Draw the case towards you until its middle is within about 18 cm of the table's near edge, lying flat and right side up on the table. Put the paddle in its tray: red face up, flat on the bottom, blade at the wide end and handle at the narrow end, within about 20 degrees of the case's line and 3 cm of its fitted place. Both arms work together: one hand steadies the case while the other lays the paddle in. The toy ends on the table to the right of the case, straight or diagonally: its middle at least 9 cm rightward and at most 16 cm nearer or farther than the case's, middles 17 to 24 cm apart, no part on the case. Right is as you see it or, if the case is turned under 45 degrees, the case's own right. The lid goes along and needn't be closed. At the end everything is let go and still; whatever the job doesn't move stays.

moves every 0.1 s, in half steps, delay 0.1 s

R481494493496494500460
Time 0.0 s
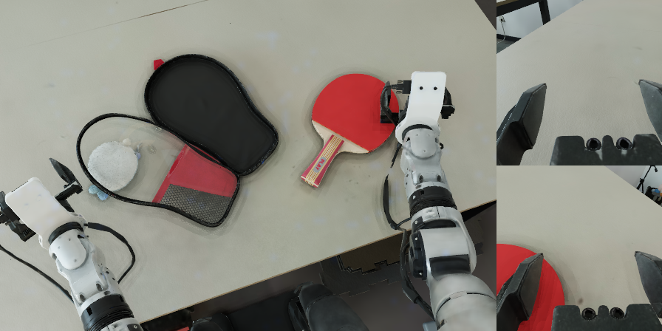C566 R578664365517524596598484487084e566636279 L413659314435511575576499565084e467642243

R462488488489486500460
R417472476479470499466
R382456467472460500485
R358462456466452500495
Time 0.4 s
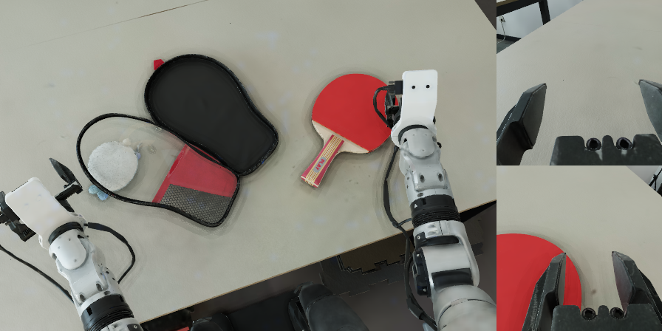C566 R570662362507532595598482499040e567640275 L413659314435511575576499565084e467642243

R352474451463450501500
R354498446461450501500
R356506446462450499500
R357514447462452499500
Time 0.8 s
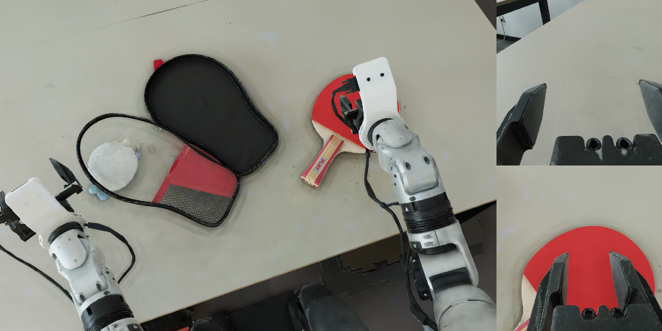C566 R544658354479551584594485532037e566639275 L413659314435511575576499565084e467642243

R356518446462452499500
R366524446462454499500
R378526448464458499500
R412522461470470500500
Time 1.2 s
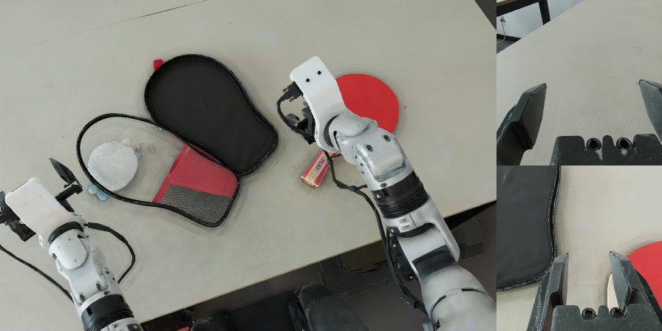C566 R519660346458566563580494560037e559635281 L413659314435511575576499565084e467642243

R438516473478480501500
R471510485487490500500
R484502492495496502500
R494496498
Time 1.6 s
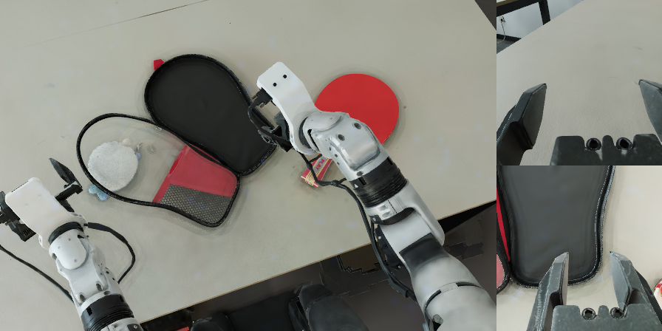C566 R510663341453573550572500569037e554632284 L413659314435511575576499565084e467642243

R496494500
R496494500
R496494500
R496494500
R497496501
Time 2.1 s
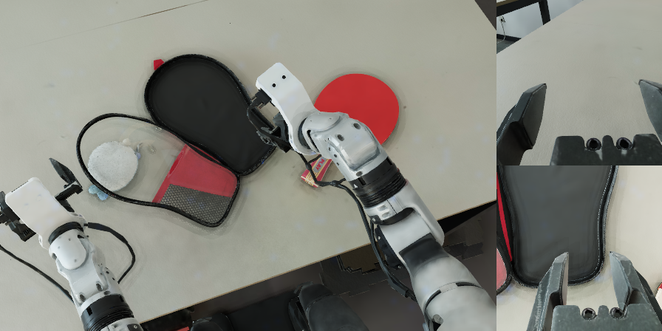C566 R510663341452573549572501569037e554632284 L413659314435511575576499565084e467642243

R497496501
R497496501
hold
R499502508500498500488 L499492497498502499500
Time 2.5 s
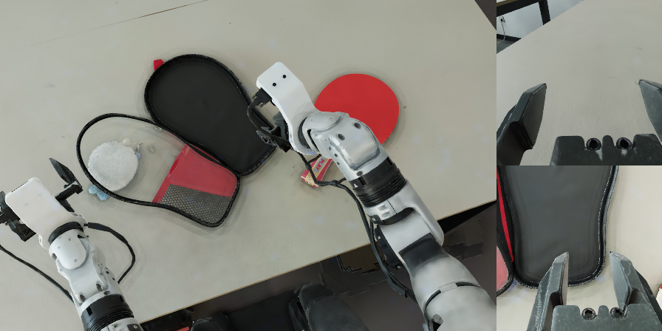C566 R509663341452572549572502569037e554631284 L413659314435511575576499565084e467642243

R501508515502498501488 L499484497494504498500
R502526529502500501493 L498468495489510494500
R510542538 L495456492486514491500
R511550534 L499450491485518490500
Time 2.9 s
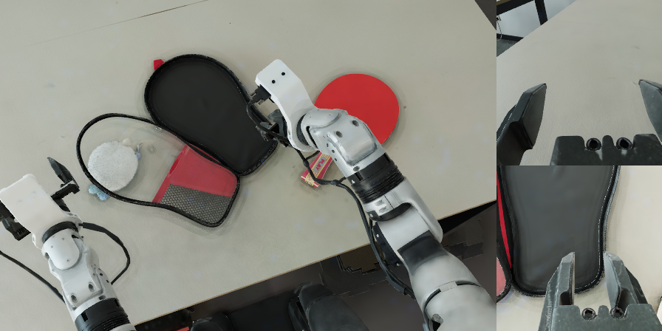C566 R508664344449571549572503570026e553630285 L412655314438515577578501563084e466642241

R509556521 L502450490485518488500
R507546509 L507454492483518487500
R506534507 L511458493483516487500
R505518504503498497474 L517462500483516487500
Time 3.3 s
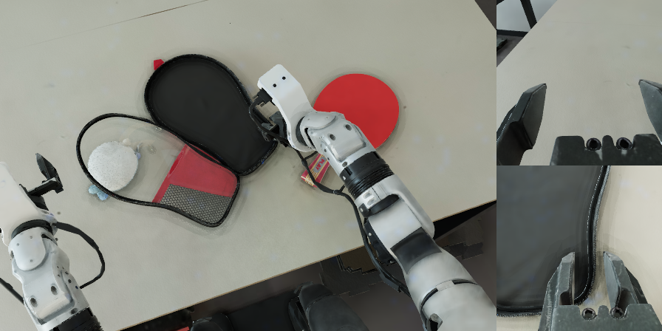C566 R509672347450571549573504569026e550629286 L412647312447526581584503554084e461640238

R504510501503498497474 L522462504485516488500
R504504501503498497487 L531472507483516487500
R504506500 L537476509483516489500
R505506493501502496500 L544484514481518489500
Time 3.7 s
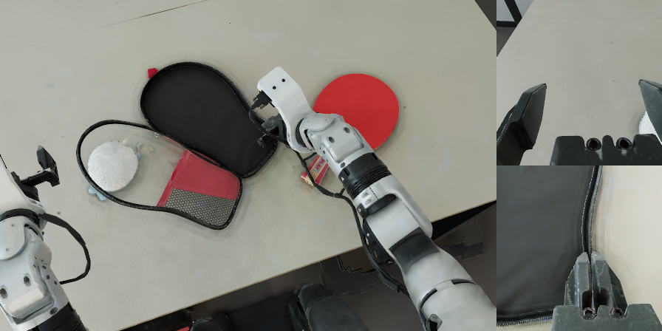C566 R509673347449570550572503569003e550630286 L417640314457536583589502545084e457636240

R506506485 L546488515481518489500
R502504465499508497498 L548498516481518489500
R502504449497514497498 L546502513483516489500
R501500428498518499498 L543514512485518490500
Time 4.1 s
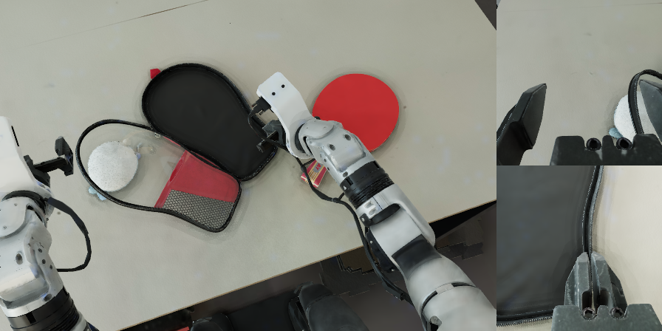C566 R509673345452570553574500567003e552634282 L425637317468547582594502535084e455631244

R504502410496518499498 L538518512488520493500
R509500401496514500498 L536524511489522496500
R516498399497510501498 L536526513491522497500
R529498404498500499498 L534530513491522497500
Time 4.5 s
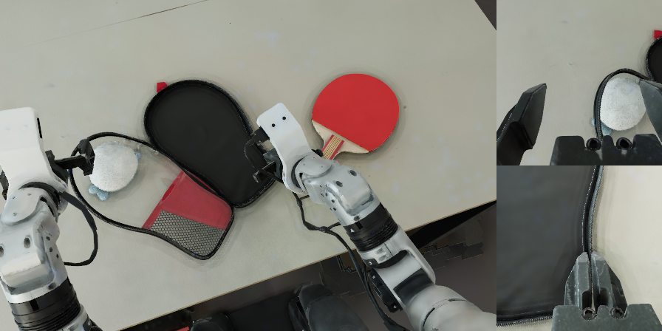C566 R510673330458570557581501559003e555643272 L432641319480555581597502523084e455629245

R537498405498490499498 L531532514491522497500
R546498415499474497498 L532534512491522497500
R550496423500464500498 L530534511492522497500
R547498443499460502498 L527530512492520497500
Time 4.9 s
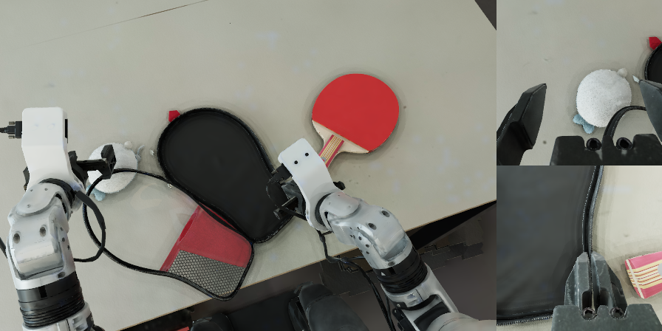C566 R519673316456571554577500564003e564648261 L439648321493561579600501508084e455628246

R535500457497460503498 L521526512494518498500
R520500475499470504498 L514518509496512499500
R511500481499480504498 L509514505498508499500
R505504487496492505498 L503502503
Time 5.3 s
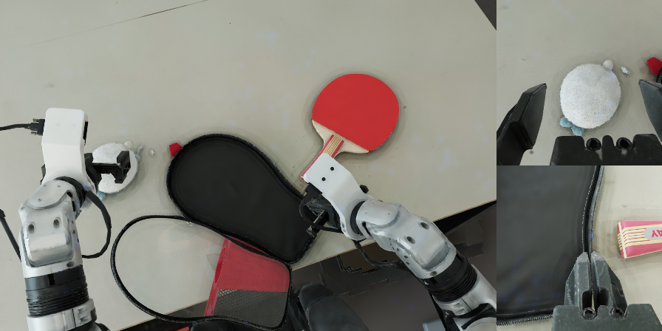C566 R526672310445571545563499578003e578643259 L443653323502564577600500497084e455627247

R505506491 L499496504
R505506493 L497492503
R508508496 L497492503
R508508496 L495492502
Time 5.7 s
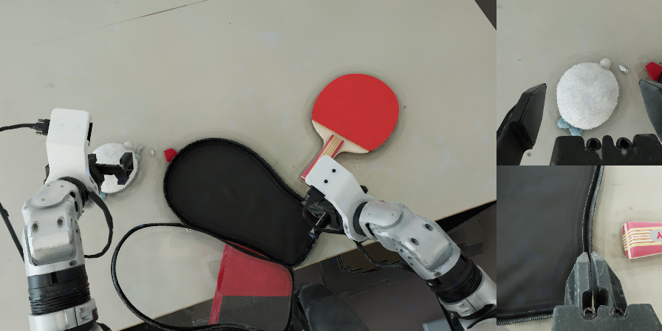C566 R525672309443570543560500580003e579643259 L444654323503565576600501495084e455627247

R508508496 L495492502
R506506496 L495492502
R503504499 L496494500
L497496501
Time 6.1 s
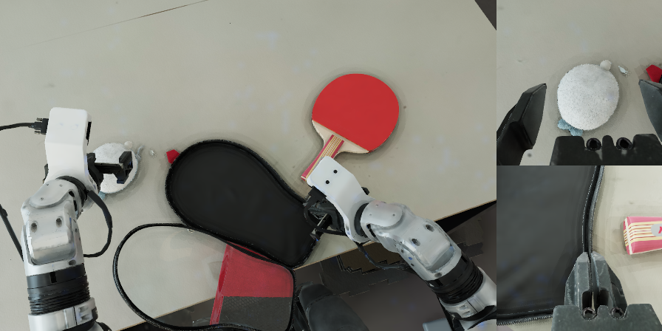C566 R526673309443570542561501579003e580643259 L444654323503564577600500496084e455627247

hold
hold
hold
L499508502498502499500
L498516506498504499500
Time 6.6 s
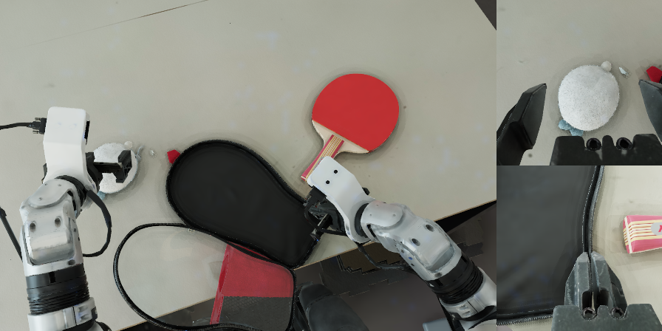C566 R526673309443571542561502579003e580643258 L444653323503564577600500496084e455627248

L498534510497510501500
L500550511496514500500
L499560508496512500500
L499562504497506501500
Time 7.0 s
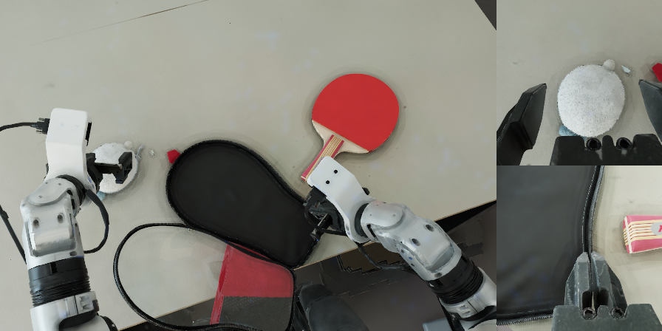C566 R526673309443571542561502579003e580643258 L443658325507565576600499491084e456626249

L500560500
L502554501
L500544496
L500532496
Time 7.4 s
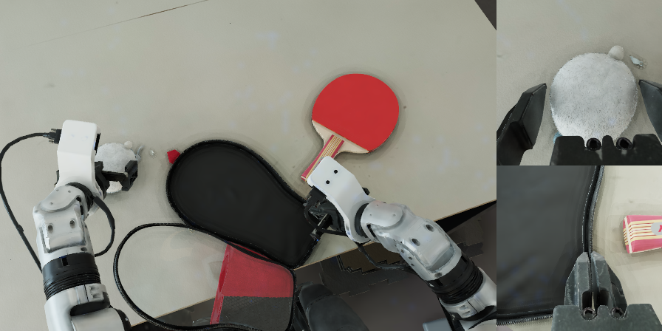C566 R526673309443571542561502579003e580643258 L443668325508565576600499490084e459627252

L500514500499502502466
L503510499497502501466
L503506499497502501472
L505506498499502502473
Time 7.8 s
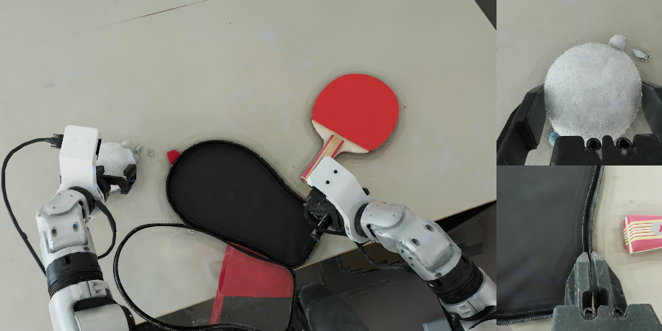C566 R526673309443571542561502579003e580643258 L442670325508565576600499490078e460627253

L505494498497504501473
L508482496497504501473
L507452492496504500490
L512426492497506501490
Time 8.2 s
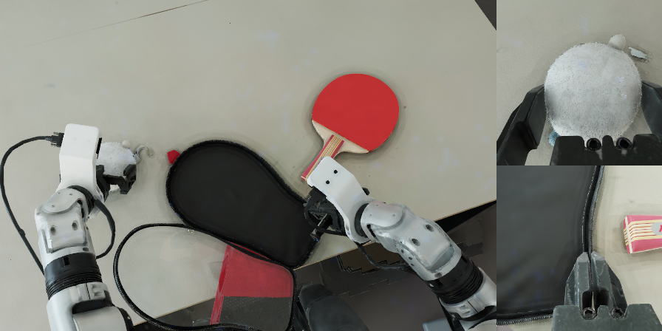C566 R526673309443571542561502579003e580643258 L443668325508566575599500489078e459627252

L514424492498506499490
L517438494497506497490
L512464496
L509482499
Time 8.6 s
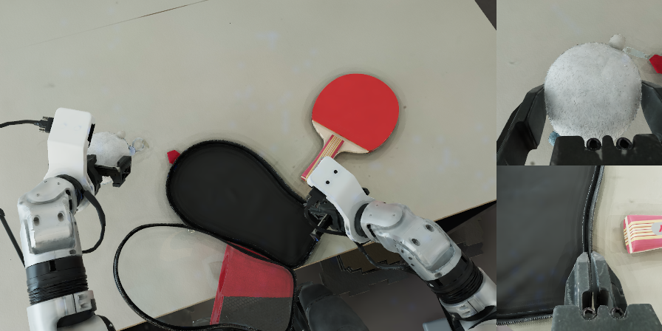C566 R526673309443571542561502579003e580643258 L444657323510567574599501486078e455625249

L504496500
hold
hold
hold
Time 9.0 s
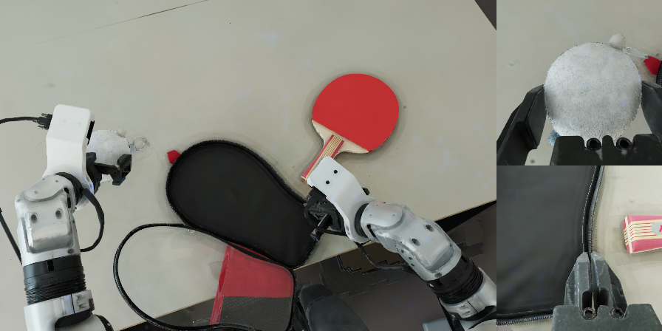C566 R526673309443571542561502579003e580643258 L444656323510567573599500486078e455624249

hold
R492500497 L502498501
R483498494 L504496500
R457498484503500499498 L510492497500504500490
